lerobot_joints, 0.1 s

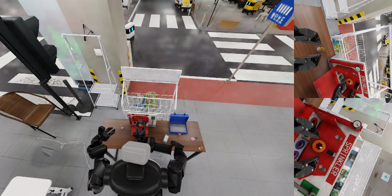R joints -40 -26 86 -107 -38 21 -70, 516 31 214, 99 14 -8, 16 -88 44, 53. L joints 15 15 20 -152 -24 78 -66, 405 301 246, 76 -31 -57, -38 -93 0, 26. Camera -45 -56 1357, 62 2 -79, 5 -100 1
{"right_j1.pos": -40.3, "right_j2.pos": -25.6, "right_j3.pos": 85.5, "right_j4.pos": -106.5, "right_j5.pos": -38.0, "right_j6.pos": 20.8, "right_j7.pos": -69.8, "right_grip.pos": 54, "left_j1.pos": 15.4, "left_j2.pos": 15.1, "left_j3.pos": 20.3, "left_j4.pos": -151.8, "left_j5.pos": -24.3, "left_j6.pos": 77.6, "left_j7.pos": -66.2, "left_grip.pos": 26}

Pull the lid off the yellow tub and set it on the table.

{"right_j1.pos": -39.6, "right_j2.pos": -26.5, "right_j3.pos": 86.2, "right_j4.pos": -109.1, "right_j5.pos": -38.0, "right_j6.pos": 21.9, "right_j7.pos": -71.2, "right_grip.pos": 56, "left_j1.pos": 15.4, "left_j2.pos": 15.1, "left_j3.pos": 20.3, "left_j4.pos": -151.8, "left_j5.pos": -24.3, "left_j6.pos": 77.6, "left_j7.pos": -66.2, "left_grip.pos": 26}
